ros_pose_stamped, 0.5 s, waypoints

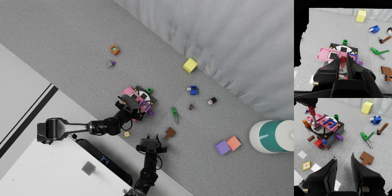R 328 -178 89, 67 40 -63, 55 -83 5, 32. L 401 -11 148, 70 5 -72, 9 -100 2, 16. Camera 274 -165 1503, 13 9 -99, 61 -79 1
right_pose: {position: {x: 0.3279, y: -0.1780, z: 0.0889}, orientation: {x: -0.860, y: -0.271, z: -0.420, w: 0.101}}
right_gripper: {position: 0.0321}
left_pose: {position: {x: 0.4012, y: -0.0111, z: 0.1484}, orientation: {x: -0.925, y: -0.045, z: -0.377, w: 0.007}}
left_gripper: {position: 0.0159}

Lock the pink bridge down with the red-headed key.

right_pose: {position: {x: 0.3189, y: -0.1656, z: 0.0845}, orientation: {x: -0.862, y: -0.282, z: -0.399, w: 0.133}}
right_gripper: {position: 0.0316}
left_pose: {position: {x: 0.4232, y: -0.0085, z: 0.1556}, orientation: {x: -0.888, y: -0.044, z: -0.457, w: 0.027}}
left_gripper: {position: 0.0000}
